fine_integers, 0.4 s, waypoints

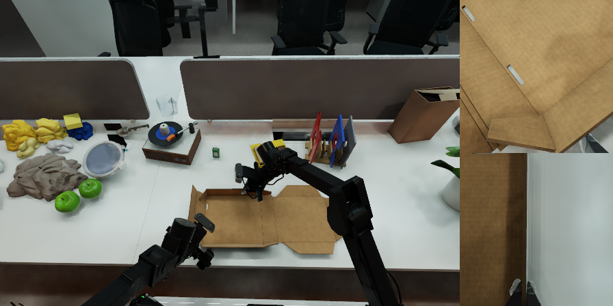R 427 43 39, -3 59 -81, 100 2 -3, 3. L 226 204 47, 52 -19 -83, -60 -78 -19, 82. Camera -66 76 819, 66 3 -75, 2 -100 -2
42738,4264,3896,-18428,-18553,-5747,258,22574,20359,4655,28167,-10442,9151,8152

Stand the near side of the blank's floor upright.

42738,4264,3896,-18428,-18553,-5747,0,24554,20356,5787,27966,-12003,9972,8248
